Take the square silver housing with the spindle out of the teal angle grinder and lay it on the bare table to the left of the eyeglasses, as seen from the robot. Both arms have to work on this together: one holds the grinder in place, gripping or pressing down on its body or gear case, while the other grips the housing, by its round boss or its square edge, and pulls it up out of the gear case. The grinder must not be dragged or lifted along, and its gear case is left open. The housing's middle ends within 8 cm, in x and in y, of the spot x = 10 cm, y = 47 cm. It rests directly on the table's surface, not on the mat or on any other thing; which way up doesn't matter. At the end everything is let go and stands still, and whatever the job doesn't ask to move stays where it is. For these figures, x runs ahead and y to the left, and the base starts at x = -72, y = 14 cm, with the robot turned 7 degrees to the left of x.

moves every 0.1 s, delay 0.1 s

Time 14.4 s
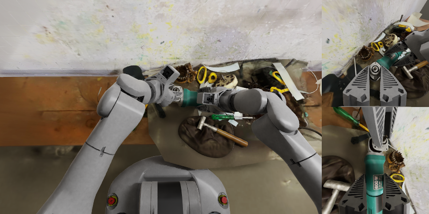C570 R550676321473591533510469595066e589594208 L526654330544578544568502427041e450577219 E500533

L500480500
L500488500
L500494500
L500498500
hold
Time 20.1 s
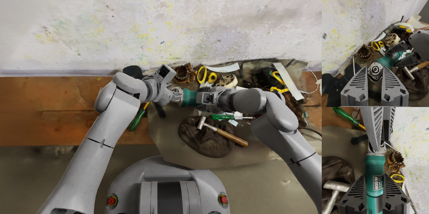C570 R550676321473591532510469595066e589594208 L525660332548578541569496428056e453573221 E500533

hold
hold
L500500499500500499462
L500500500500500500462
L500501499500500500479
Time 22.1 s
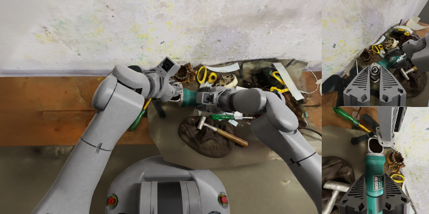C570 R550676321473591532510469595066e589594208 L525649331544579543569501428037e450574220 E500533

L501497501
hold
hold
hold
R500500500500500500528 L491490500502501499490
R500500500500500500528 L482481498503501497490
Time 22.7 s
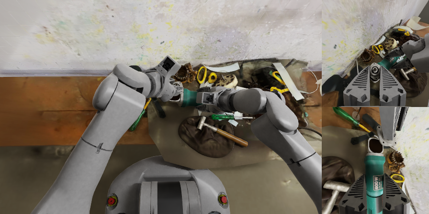C570 R550676321473591532510469595069e589594208 L525647332544578544569502428037e449575219 E500533

R500500500500500500521 L468475496504500495490
L462472493504500494490
R500499500 L449473491504501494490
R500498500 L439476489505501494490
R502492497 L431484490506499495490
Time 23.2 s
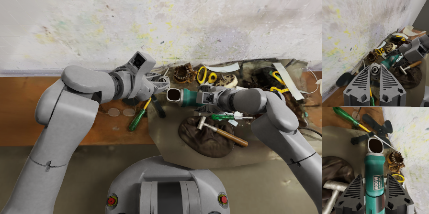C570 R550676321473591533510469595092e590594208 L504631329552569550568501427037e428582210 E500533

R504487494 L431494488505499495490
R508479488 L431501486503499496490
R510474484 L431503487503498497490
R512470483 L431503487502497497490
R512470482 L432504487501496498490
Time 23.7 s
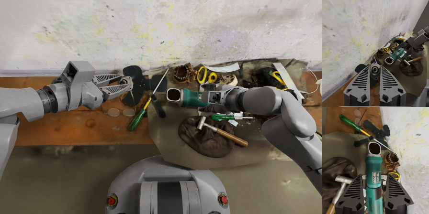C570 R553664317473591533510469594092e598593205 L469628323554562557571502430037e409585193 E500533

R511472483 L431504487500495500490
R509476485 L431504487499494501490
R507483488 L431506488498492501490
R505489491e514490498 L432509488497491502490
R502496494e511490500 L438524488495491503490
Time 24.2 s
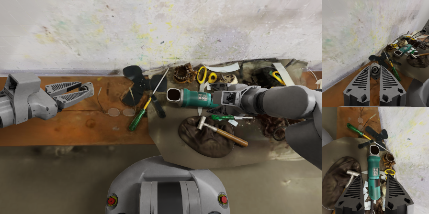C570 R556653310473591532510470595092e606590203 L434631318546564562580502440037e400583182 E500533

R503495501 L443535489495490503490e492494489
R501497502 L459551493494489504490
L474562495493489505490
L488566495492489504490
L492564496492488503490
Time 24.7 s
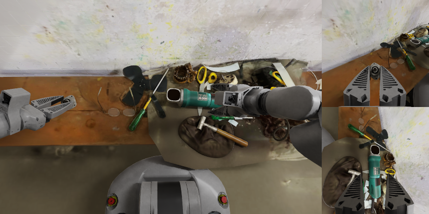C570 R557652311473591533510469595092e608588203 L415656315528573562590503456037e399585179 E500533

Re504494501 L497552497493491502490
Re505493501 L500541498494495501490
R503496503 L500527501497498500490
L500519502
L500513502
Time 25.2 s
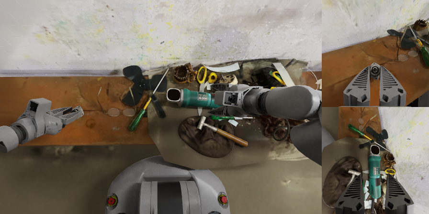C570 R557652311473591533511469595092e609587203 L414676315521579558593501464037e404590183 E500533

L501511501
L501509501
L500507501
L500504501
Re503496500 L500503500
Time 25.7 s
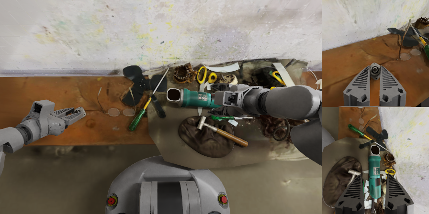C570 R557652311473591532510469595092e609586203 L414679315522579558593502463037e405591184 E500533

Re503496500 L500503499
R501498501 L500503499
L500503499
L500503499
L500503498
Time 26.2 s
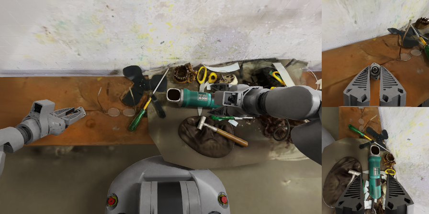C570 R557652311473591533511469595092e610585203 L414679315522578558593502463037e406591184 E500533

L500503498
L500503498
L500503498
L500502498
L500502498
L500503498
L500502498500500500524
L499501498500500500524
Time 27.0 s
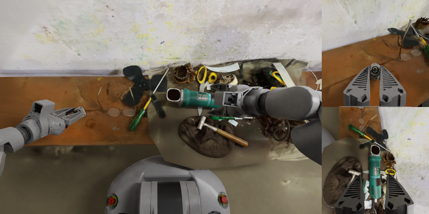C570 R557652310473591532510469595092e610585203 L414679315521578558593502463039e405591184 E500533

L499497497500500500521
L498490498500499500505
L496479492
L495469488
L494463485
